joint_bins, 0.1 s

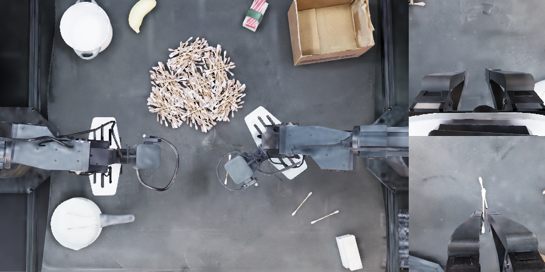R joints -2 4 25 -1 61 -37, 16 -135 68, 1 -2 -100, 81 58 -1, 1. L joints -3 -11 42 0 57 -4, -14 217 76, -1 -1 -100, -100 -2 1, 22. Camera -9 7 858, 5 1 -100, 0 -100 -1

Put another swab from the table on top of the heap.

118 143 107 128 135 138 0 102 122 134 128 129 104 89
